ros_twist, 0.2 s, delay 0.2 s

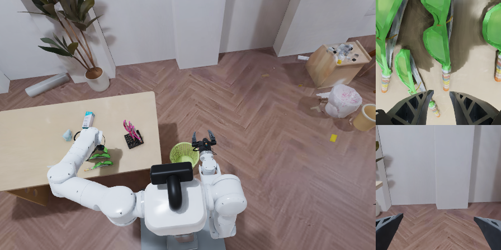R 478 -179 75, 99 3 -13, 2 -100 -4, 85. L 418 541 56, 3 45 -89, -100 3 -1, 25. Camera -193 -44 1326, 51 -3 -86, -10 -99 -2

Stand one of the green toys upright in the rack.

right_twist: {linear: {x: 0.000, y: 0.000, z: 0.000}, angular: {x: 0.00, y: 0.00, z: 0.00}}
right_gripper: {position: 0.085}
left_twist: {linear: {x: -0.004, y: 0.005, z: -0.032}, angular: {x: 0.00, y: 0.00, z: 0.00}}
left_gripper: {position: 0.026}
